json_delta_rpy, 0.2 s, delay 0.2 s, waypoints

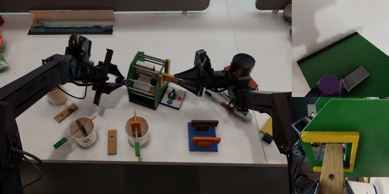R 486 -52 117, 1 100 0, -2 0 -100, 26. L 504 129 84, 37 -58 -72, 74 -28 61, 18. Camera 8 8 711, 57 5 -82, 4 -100 -4

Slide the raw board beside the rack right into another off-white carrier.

{"right": {"position": {"x": 4.3, "y": -1.4, "z": 3.8}, "rotation": {"roll": 0.2, "pitch": -0.9, "yaw": -1.3}, "grip": 0.00}, "left": {"position": {"x": -0.2, "y": -0.5, "z": -0.4}, "grip": 0.07}}
